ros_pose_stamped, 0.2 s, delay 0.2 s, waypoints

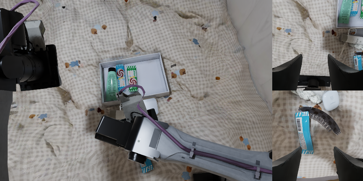R 156 1 162, 36 -6 -93, 21 -97 15, 59. L 311 250 302, 47 1 -89, 3 -100 0, 47. Camera 67 27 810, 36 -2 -93, -9 -100 -2
right_pose: {position: {x: 0.1557, y: 0.0015, z: 0.1620}, orientation: {x: 0.975, y: 0.120, z: 0.180, w: 0.054}}
right_gripper: {position: 0.0586}
left_pose: {position: {x: 0.3115, y: 0.2503, z: 0.3024}, orientation: {x: -0.971, y: -0.017, z: -0.240, w: 0.002}}
left_gripper: {position: 0.0468}

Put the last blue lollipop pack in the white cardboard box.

right_pose: {position: {x: 0.1462, y: 0.0239, z: 0.0934}, orientation: {x: 0.976, y: 0.114, z: 0.172, w: 0.070}}
right_gripper: {position: 0.0576}
left_pose: {position: {x: 0.2731, y: 0.2998, z: 0.3582}, orientation: {x: -0.957, y: 0.008, z: -0.290, w: 0.007}}
left_gripper: {position: 0.0463}
